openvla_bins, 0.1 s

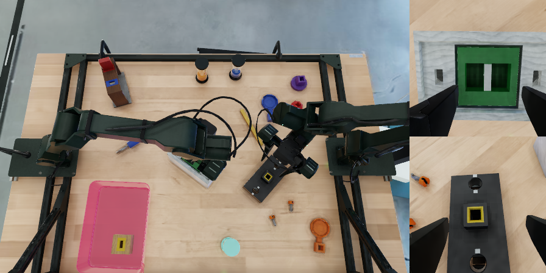R 204 87 861, -44 68 59, -72 -66 22, 65. L -27 53 829, 9 18 98, 80 58 -18, 55. Camera 932, -1 -31 -95

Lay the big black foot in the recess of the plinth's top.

128 128 128 129 128 128 210 128 128 128 128 128 128 176
